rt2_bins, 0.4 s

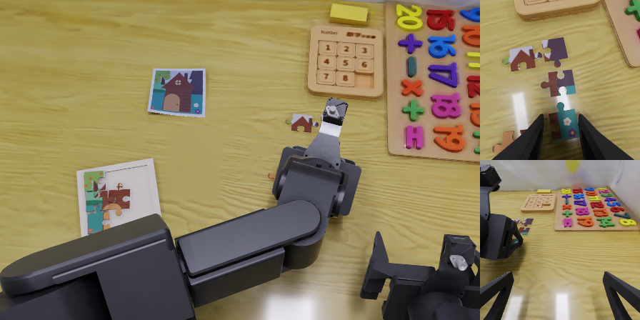R 387 -223 78, 93 1 -36, 0 -100 -3, 99. L 513 -108 14, 59 -16 -79, -24 -97 1, 38. Camera 108 -27 760, 49 4 -87, 8 -100 0

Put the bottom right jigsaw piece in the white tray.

0 128 128 128 128 128 128 1 129 128 129 128 128 128 195
